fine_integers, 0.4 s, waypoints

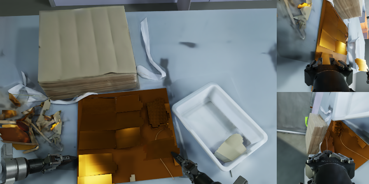R 352 -136 174, 69 61 -39, -20 -36 -91, 3. L 329 241 68, 39 -69 -61, 24 -57 79, 27. Camera 97 -35 1027, 50 4 -87, 8 -100 0
35165,-13582,17380,-19016,7068,-6379,252,32930,24086,6767,21954,4969,3145,2652

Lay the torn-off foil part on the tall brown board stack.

35070,-13388,17483,-19009,6994,-6352,0,31952,26024,5792,19891,4103,4377,3222
